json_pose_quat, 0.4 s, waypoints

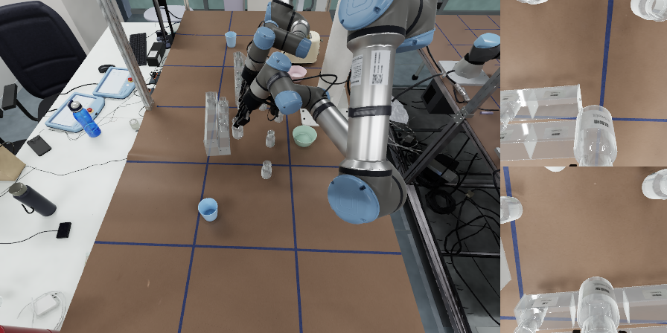R 441 155 211, 34 -2 -94, 1 100 -1, 40. L 448 358 256, 50 0 -87, 1 100 0, 40. Camera 367 1110 1000, 2 -58 -82, -100 -3 -1
{"right": {"position": [0.441, 0.155, 0.211], "rotation": [0.171, 0.005, 0.985, -0.007], "gripper": 0.040}, "left": {"position": [0.448, 0.358, 0.256], "rotation": [0.258, 0.008, 0.966, 0.000], "gripper": 0.040}}

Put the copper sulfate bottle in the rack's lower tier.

{"right": {"position": [0.440, 0.163, 0.102], "rotation": [0.172, 0.007, 0.985, -0.006], "gripper": 0.000}, "left": {"position": [0.448, 0.358, 0.259], "rotation": [0.258, 0.008, 0.966, -0.001], "gripper": 0.000}}
